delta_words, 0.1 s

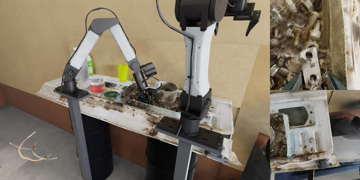R 364 29 619, 27 87 40, 83 0 -56, 98. L 83 415 763, 38 88 -29, -55 -4 -84, 29. Camera 440, 0 40 92, 100 0 0

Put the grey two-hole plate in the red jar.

R right 0 L right 6 up 3 away 1 tipaway 1 tipright 1 close 1
